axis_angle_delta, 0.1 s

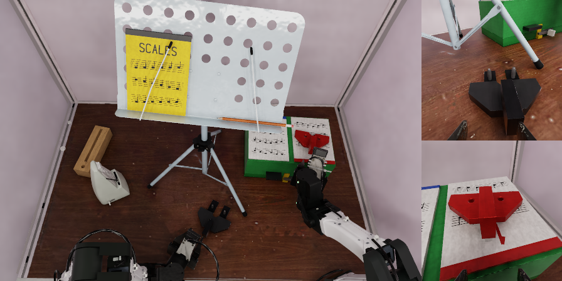R 385 -351 152, 89 -28 -36, -30 -95 0, 44. L 173 29 51, 85 -48 -20, -50 -86 -8, 45. Camera -123 -12 1113, 53 0 -85, 1 -100 1

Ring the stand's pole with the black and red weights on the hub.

right position: 2.8 -0.5 2.7; rotation: -0.22 -0.88 0.42 9.6; gripper: 4.5
left position: -0.8 -1.4 -0.1; rotation: -0.97 -0.15 0.20 5.7
